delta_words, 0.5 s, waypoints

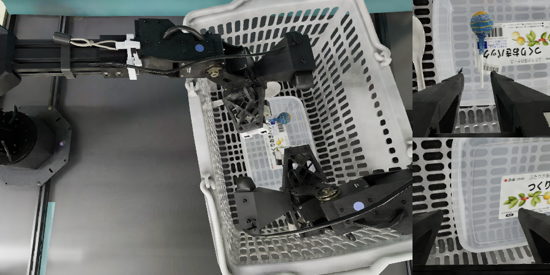R 142 560 46, -4 97 26, -17 -26 95, 66. L 90 529 186, 45 89 -4, 11 -9 -99, 24. Camera 684, -4 97 24, 100 4 0

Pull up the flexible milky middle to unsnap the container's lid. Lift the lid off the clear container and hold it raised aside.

R right 2 up 5 away 2 tipaway 0 L right 2 down 13 near 4 tipright 1 close 1
